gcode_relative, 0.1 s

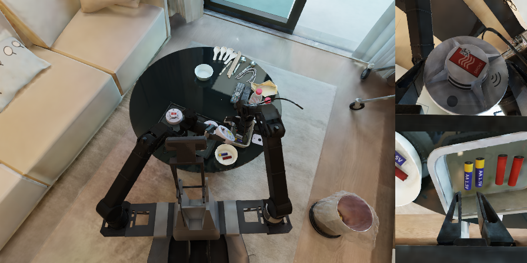R 385 -250 72, 0 1 -100, 87 -48 -1, 19. L 307 -142 222, -41 -91 9, 65 -36 -67, 96. Camera -144 -14 1129, 47 -1 -88, -2 -100 0

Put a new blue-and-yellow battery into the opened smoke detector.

T1 G91 G1 X0.0 Y0.1 Z0.5 A0.0 B0.0 C0.0 S20.0
T2 G91 G1 X0.0 Y0.0 Z0.0 A0.0 B0.0 C0.0 S54.3
